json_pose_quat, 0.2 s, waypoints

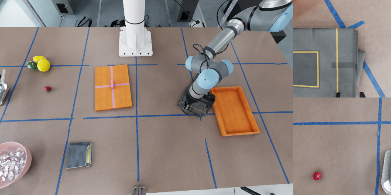R 438 -711 219, -5 12 -99, -2 -99 -12, 88. L 551 297 48, 0 -1 -100, 85 -52 1, 33. Camera 848 4 825, -42 6 -91, 5 100 4
{"right": {"position": [0.438, -0.711, 0.219], "rotation": [0.060, -0.998, 0.009, 0.025], "gripper": 0.088}, "left": {"position": [0.551, 0.297, 0.048], "rotation": [0.004, 0.871, 0.490, 0.000], "gripper": 0.033}}

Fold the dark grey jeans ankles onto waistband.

{"left": {"position": [0.550, 0.300, 0.035], "rotation": [0.004, 0.870, 0.494, 0.000], "gripper": 0.032}}
